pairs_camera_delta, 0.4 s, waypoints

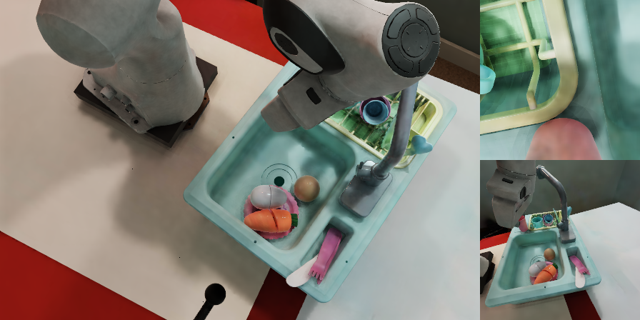R 105 -116 727, -21 -1 98, -77 62 -16, 40. Camera 828, 0 -28 -96

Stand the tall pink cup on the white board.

position x=-48 y=+20 z=-34 rotation rx=+3.2 ry=-5.6 rz=-4.5 grip=-3
